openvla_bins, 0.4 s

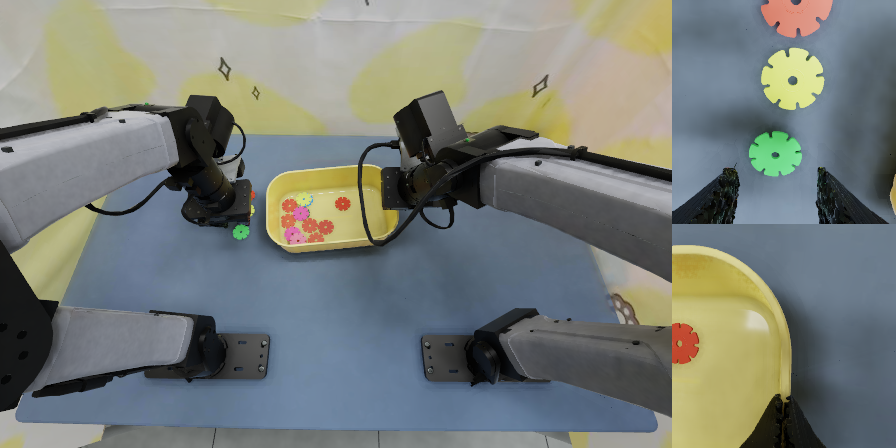R 110 -54 551, -17 5 98, 98 -2 17, 3. L -193 -6 559, 1 41 91, 100 -9 3, 41. Camera 538, -2 -44 -90

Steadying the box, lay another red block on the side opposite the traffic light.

128 128 128 128 128 128 0 152 121 91 218 130 110 89
